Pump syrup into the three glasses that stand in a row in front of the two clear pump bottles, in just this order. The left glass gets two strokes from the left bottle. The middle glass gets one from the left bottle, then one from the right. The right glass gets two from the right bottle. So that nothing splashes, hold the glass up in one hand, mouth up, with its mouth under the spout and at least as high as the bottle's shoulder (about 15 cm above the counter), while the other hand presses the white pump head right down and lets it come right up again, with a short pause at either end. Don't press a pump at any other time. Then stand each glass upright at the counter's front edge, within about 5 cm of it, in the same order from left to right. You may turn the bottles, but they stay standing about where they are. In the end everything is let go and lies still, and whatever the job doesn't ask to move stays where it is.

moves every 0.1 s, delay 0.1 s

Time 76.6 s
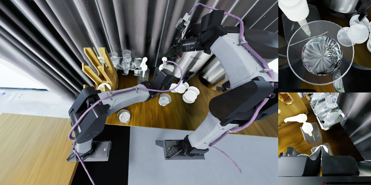C559 R538571361419538545549502587000 L541611339545544577587499450071

R500496499
R500497499
R500497499
R500498499
R500498499
R500498499
R500498499
R500498499
R500498499
hold
R500498499
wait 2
R509497494 L497500488504500499490
R518496489 L495500476508500498490
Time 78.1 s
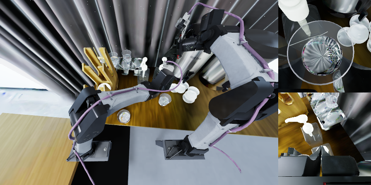C559 R538571360419539544549503587000 L542610340547541579587497450071

R525493486 L479511460506497502490
R531492486503499500500 L470512447504494504490
R523494492504499500500 L465503444504491502490
R512495498506498500500 L460497447504488499490
R504495500505497501500 L456500450503486498490
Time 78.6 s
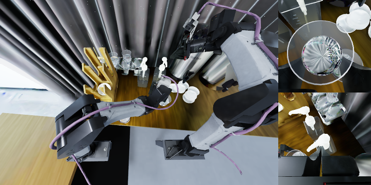C559 R546570355420540545550504586000 L535619321543538582588502453071

R503497500504498501500 L454506451502485498490
R503498501503498501500 L455511452502485499490
R504499501 L455513453502486499490
R504499501 L457512456502487498490
R503500501 L457512458502487497490
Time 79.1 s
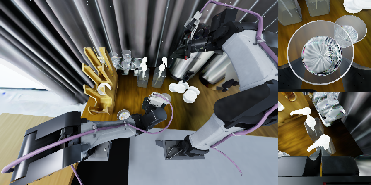C559 R546569355419538544548502587000 L523625302533538586593503463071

L458513460503487497490
L457516461503487498490
L458519465503488499490
R501502501 L460518468503488497490
R501502501 L469517481504490496490
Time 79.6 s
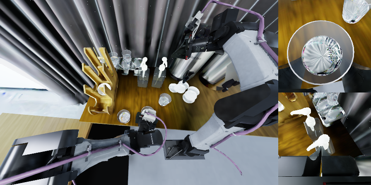C559 R546568355418537544548502588000 L511635282524539589596505472071

R501502501 L477517492504492496490
R500502501 L480515500504493499490
L478517500504495504490
R500502500 L480512500504496504490
R500502500 L481508500504497505490
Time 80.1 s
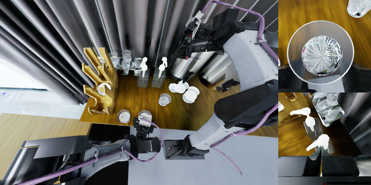C559 R546568355418537544548501588000 L510639280523537590597497477071

R500502500 L481506500504498505490
L481506500503498505490
L480506500503498506490
L480506500503498507490
L484504500503498506490
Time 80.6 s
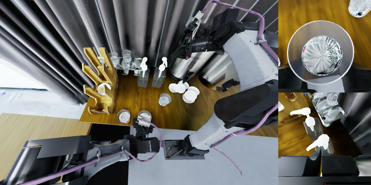C559 R546568355418537544548501588000 L507640280521537591597499477071

L491501500502498503490
L495500500
L497500500
hold
hold
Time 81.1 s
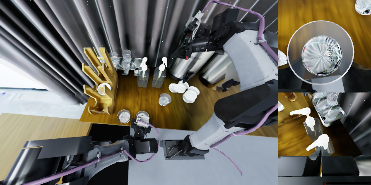C559 R546568355418537544548501588000 L505640280519535592598502479071

hold
hold
L501501500
L501502500
L501502500500501500516
L501502500500501500516
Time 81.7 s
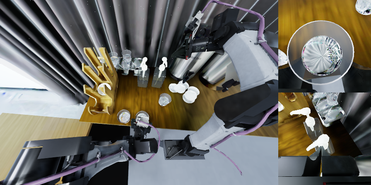C559 R546568355418537544548501588000 L505640280519535592598502479072

L500503500500501501513
L499505499
L500505498
L500506498
L498505490
